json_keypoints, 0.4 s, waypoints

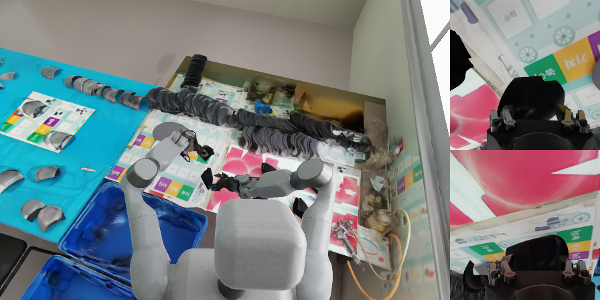R 553 100 94, 45 62 -64, -81 59 0, 67. L 733 145 102, 34 -37 -86, 75 66 0, 66. Camera -88 24 1332, 56 0 -83, 2 -100 1
{"right": {"points": [498.6, 26.0, 171.7, 588.1, 74.1, 94.5, 517.8, 125.8, 94.5]}, "left": {"points": [692.2, 189.2, 205.4, 764.8, 173.0, 101.8, 700.6, 116.0, 101.4]}}

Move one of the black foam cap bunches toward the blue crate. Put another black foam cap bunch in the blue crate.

{"right": {"points": [496.6, 29.5, 182.4, 571.0, 83.3, 101.7, 535.5, 112.8, 101.8]}, "left": {"points": [681.2, 189.3, 212.4, 738.8, 160.6, 108.5, 704.7, 129.4, 108.4]}}
